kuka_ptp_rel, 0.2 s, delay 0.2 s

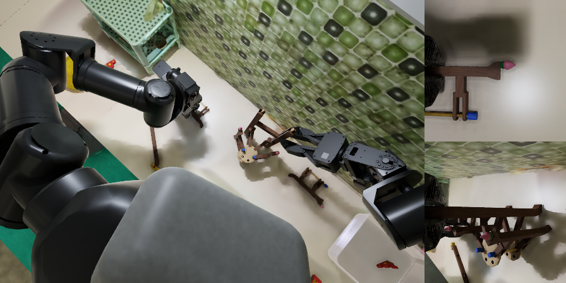R joints 59 -133 -41 -114 113 -3 -32, 381 -40 219, -10 70 -71, -99 -14 0, 16. L joints 151 117 113 -131 155 -61 67, 287 260 14, -1 0 -100, 100 -7 -1, 11. Camera 160 37 851, 11 10 -99, 67 -74 0

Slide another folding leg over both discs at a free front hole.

R: PTP_REL {A1 -0.04, A2 -0.14, A3 -0.08, A4 0.07, A5 -0.17, A6 -0.11, A7 -0.05}
R: GRIP(39.0)
L: PTP_REL {A1 0.02, A2 0.03, A3 0.01, A4 0.01, A5 -0.01, A6 0.03, A7 -0.06}
L: GRIP(0.0)
